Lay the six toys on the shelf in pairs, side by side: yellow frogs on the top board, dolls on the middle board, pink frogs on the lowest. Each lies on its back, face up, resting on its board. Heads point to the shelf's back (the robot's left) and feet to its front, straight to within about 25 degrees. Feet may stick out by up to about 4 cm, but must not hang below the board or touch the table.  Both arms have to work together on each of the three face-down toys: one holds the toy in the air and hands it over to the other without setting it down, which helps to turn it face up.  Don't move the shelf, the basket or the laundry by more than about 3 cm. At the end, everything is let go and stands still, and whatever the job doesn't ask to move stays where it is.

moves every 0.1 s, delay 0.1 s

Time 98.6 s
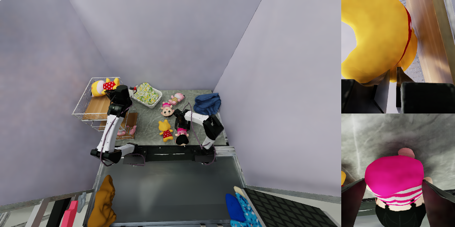C559 R530733344507600506599494486087 L397626366428517567495596471012

R502519502
R502517502
R502517502
R503517502
R503515501
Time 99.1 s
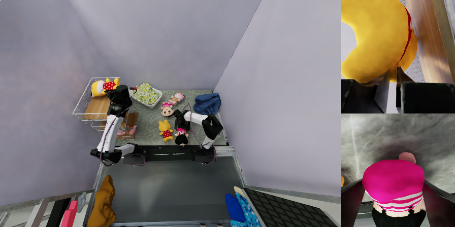C559 R530735344507600507599494486087 L397626366428517567495596471012

R503514501
R503512500
R504512500
R504511500
R504511500
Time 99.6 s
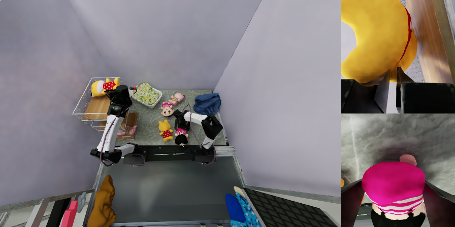C559 R530736344506600507599495486087 L397626366428517567495596471012

R503511500
R503511500
R504511500
R504510500
R504510500
R504510500
R504510500
R504510500
R503510499
R503510499
R503508499
R504508500
R504507499
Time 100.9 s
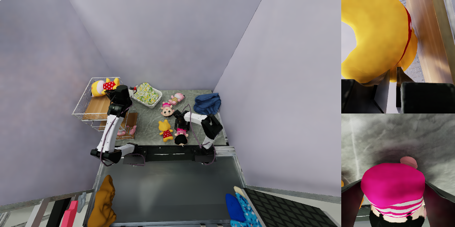C559 R530737344506600507599495486087 L397626366428517567495596471012

R504507499
R504507499
R504507499
R504507499
R504506499
R503505499
R503503499
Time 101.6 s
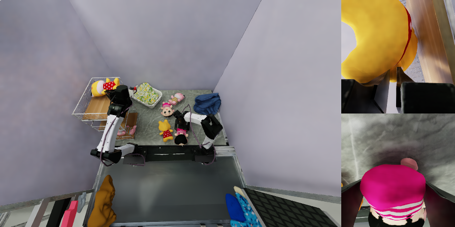C559 R530738344506600508599496487087 L397626366428517567495596471012

R503502499
R503501499
R503501499
R503501500
R503501499499500499460 L500500500500500500538
R503501499499500499460 L500500500500499500538
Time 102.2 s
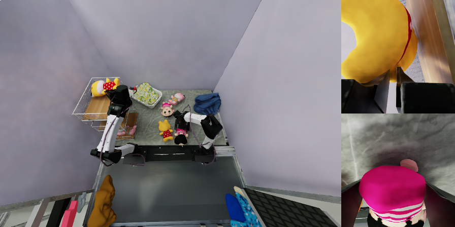C559 R530739344506600508599495487085 L397626366428517567495596471014

R503500500499500499460 L500500500500499500532
R503500499499500499460
R504494498499500499460
R506488496498500498490
R506483496 L503499495
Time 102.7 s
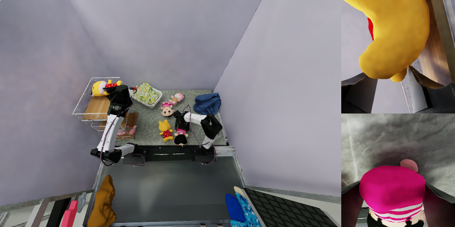C559 R530739344506600508599495487082 L397626366427517566495595471049

R505478497 L506498490499498500500
R503472499 L509496486
R500467503 L511494483
R495463510504499504490 L512492482500499499500
R493462513507498507490 L515492482500500499500
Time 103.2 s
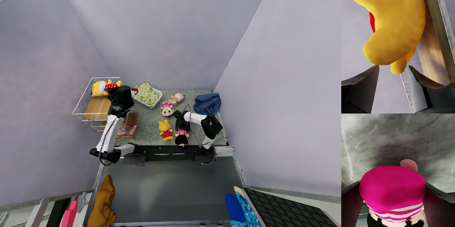C559 R531736343509600504599492487082 L400625364427517566495595469049

R491459518510496510490 L522489485501506496500
R488457523513494513490 L528488489502511494500
R484453528516493516490 L534492493502516491500
R480450531519492519490 L538498496501518489500
R476449531521491521490 L539510499498519486500
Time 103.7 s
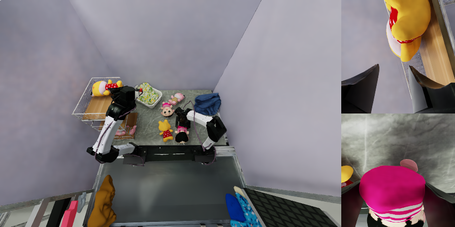C559 R530727347500599514600501491082 L411620360437519575497596473049

R473448531523490523490 L541519503495521484500
R471449528525489523490 L539530503492520482500
R471451525525489523490 L538537502490520481500
R472454520525489522490 L536542500487518480500
R473456517524489521490 L534544499485517480500
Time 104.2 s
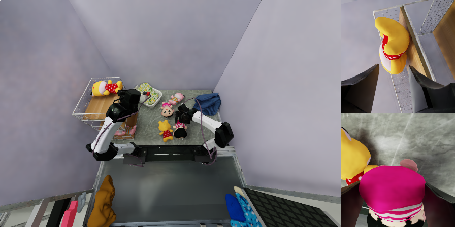C559 R524714355477591536597523504082 L425626361460532586507595468049

R471455516525488521490 L532546497483516480500
R469452515526488522490 L532547496482515480500
R468450514527488522490 L532547494481515480500
R467448512528487522490 L531547492480514481500
R465445510529487523490 L530544490480513480500
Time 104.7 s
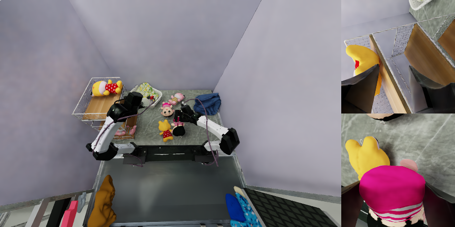C559 R518706359458575551591537520082 L435639361484552584519585451049

R465443509530487523490 L528542489479512480500
R465440508530487523490 L528540487479512480500
R466437508531487523490 L529539486479512480500
R466434506531487524490 L531538485478512481500
R467433504532487524490 L532536484478511480500
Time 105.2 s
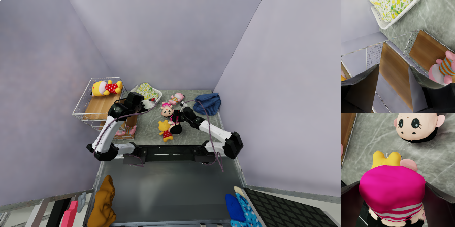C559 R511698361441552561580544540082 L443652358506569572528568432049

R467431501532487524490 L532534483478511480500
R467428500533487525490 L532534483477511480500
R467427498534487525490 L532532482477511480500
R468426497535488525490 L532529481477511480500
R467430495535488524490 L532528480477512480500
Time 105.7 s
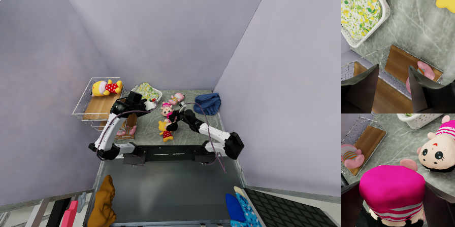C559 R502688361426523564566544561082 L451662355527580554532545417049

R467434494534488524490 L532526479477512480500
R468442493532489522490 L530525479477511480500
R469447491531489521490 L528524479478510481500
R472452490529490520490 L526521480479510482500
R475456489527491518490 L523518481482509483500
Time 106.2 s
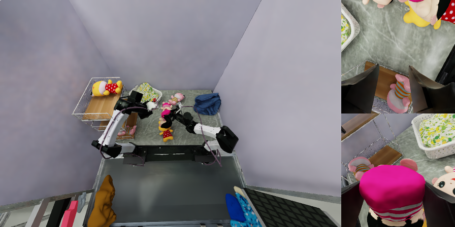C559 R490682362418496558553535577082 L459671351546583532531519407049

R483456490522493516490 L519512484486508486500
R487457489520493515490 L516509485488507488500
R489459489517494514490 L515506488490506489500
R489464490516494513490 L513507489490506490500
R491468490513495511490 L511507489492505492500
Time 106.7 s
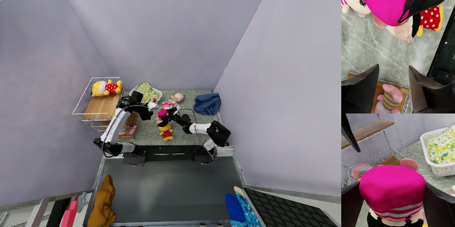C559 R484681361416482552546528584082 L463675349556581520529504404049

R493469490512495510490 L509506490493505493500
R494468490511496509490 L508505490494505493500
R493471490510496509490 L508504491494505493500
R492476491509496507490 L508505492494505493500
R493475492509496507490 L508504492495505494500
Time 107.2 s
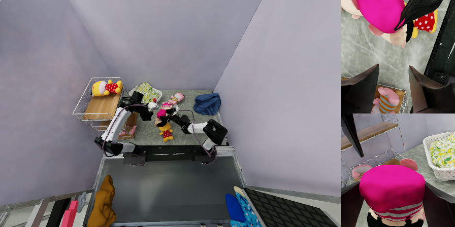C559 R482682361416479549544525586082 L464677348558580516528499404049

R495472493509496508490 L507504492495504495500
R496468492509496508490 L507502492496504495500
R497467492509496509490 L506502493496504495500
R497468493508497508490 L507502493496504495500
R497468493508497508490 L507502493496504495500
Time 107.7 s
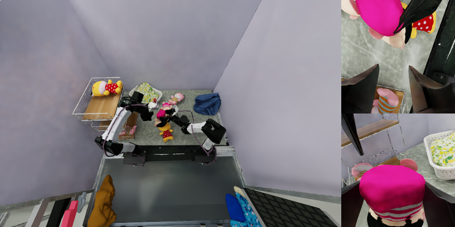C559 R481684361415479549544525587082 L464677348559580515528497404049

R497469493508497508490 L506501493496504495500
R497469493508497508490 L506501492496504495500
R497469493508497508490 L506501492497504495500
R497469493508497508490 L506501492497504495500
R497469493508497508490 L506501492496504495500
R497471494507497507490 L506500492497504495500
R498474495506498506490 L506500492497504495500
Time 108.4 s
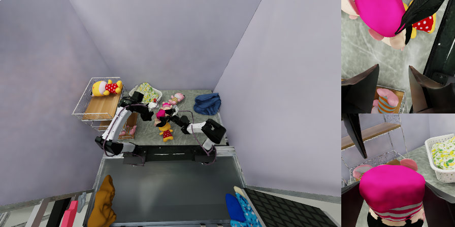C559 R481682360415476547542524588082 L464678348559580514527497404049

R499479497505499505490 L506500492497504495500
R500483498504499504490 L506500492497504495500
R500484499503499504490 L506500492497504495500
R500486499502499503490 L505500493497503495500
R500487500502500503490 L504500494497502496500
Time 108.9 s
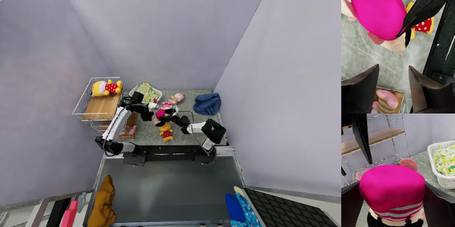C559 R481679359415473545540522589082 L465678348560579512526496403049

R500487500502500502490 L502500495498501498500
R500487500502500503490 L502500496
R500487500502500503490 L501500497
R500487501502500503490 L501500497
R500487501 L501500497
R500488500 L501500497
R500488500 L501500497
R500488501 L501500497
R500495500501500501490 L504504500501501497500
R500501500500500500490 L508508503503500496500
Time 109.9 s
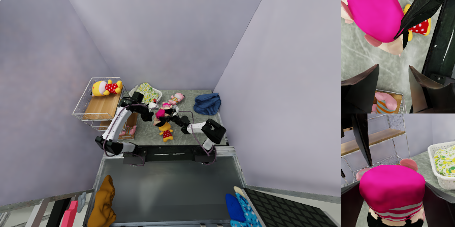C559 R481679359415472545540522589082 L465678347562578511525493403049

L509512504504500495500
L509509506506499494500
L509506506507499494500
L510505506506498494500
L511504506505498495500
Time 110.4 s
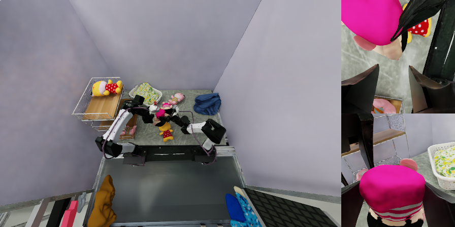C559 R481678359415472545540522589082 L466685346564576510524493403049

L513504506504498496500
L514503507504499497500
L513503507504499497500
L510500507504498498500
L509500506503498498500
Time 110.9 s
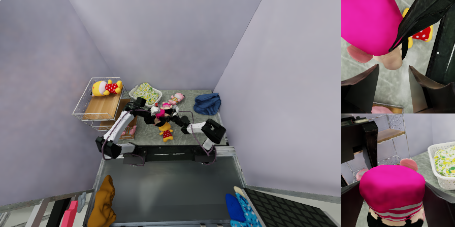C559 R481679359415472545540522589082 L469689347566574511524493403049

L509500506503498498500
L508501505503498499500
L508502504
L508502503502499500500
L506501503
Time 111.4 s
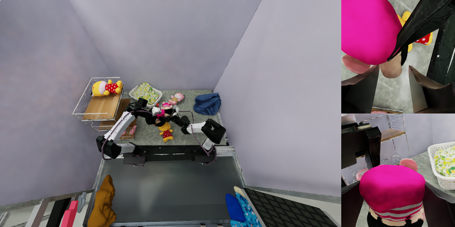C559 R481679359415472545540522589082 L472691347567574510523493403049

L504499504502498500500
L502499505502497500500
L502499505502497500500
L502499505502497500500
L501498505503498500500
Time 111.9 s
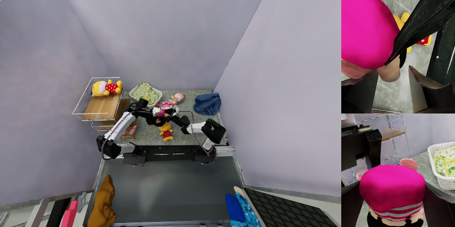C559 R481679359415472545540522589082 L473691346567573510523492403049

L501498505503498501500
L501498505503498501500
L501498505503498501500
L501497505503498501500
L501498505503498501500
L501498504502498500500
L500498505502498500500
L500498504502498500500
L500498504502498501500
L500498504502498501500
L500498504502498500500
L500498504502498501500
L500498504502498501500
L500498504502498501500
L500498504502498501500
L500498504502498501500
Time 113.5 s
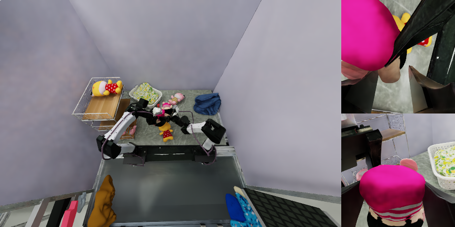C559 R481679359415472545540522589082 L473691347567573510523493403049

L500498504
L500497504
L500497503
L500497502
L501497501
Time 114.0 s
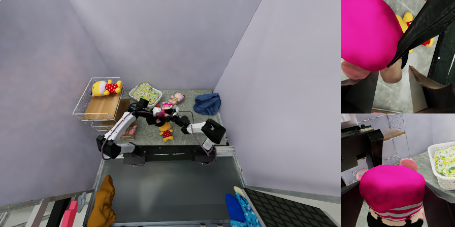C559 R481679359415472545540522589082 L473692347566574512524494403049

L501497501
L501497501501500499460
L501497501501500499460
L501497501501500499462
L501497500501500499476
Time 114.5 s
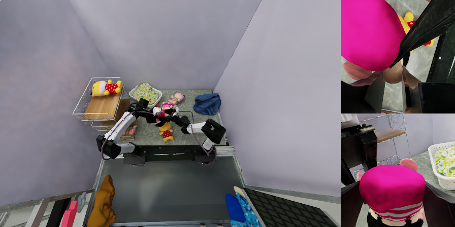C559 R480679359415472544540522589082 L473692348566574512525494403024

L501497500501500499477
L501497500501500499477
L501497500
L501497500
L501497500
L501497500
L501498500
R500501500500500500514 L501498500
R500501500500500500506
R500501501499500500505
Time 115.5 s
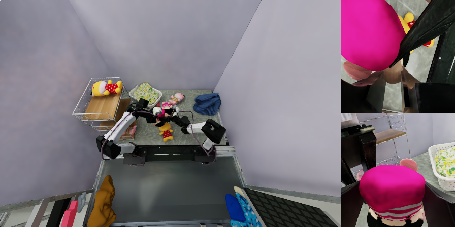C559 R480678359415471544539521589084 L473691348566574513525495403022

hold
R500502501
R500502500
R500502500
R500502501
R500502500
R507503496500500500500
R515504491
R520518491495501496500
R522530493490503491500
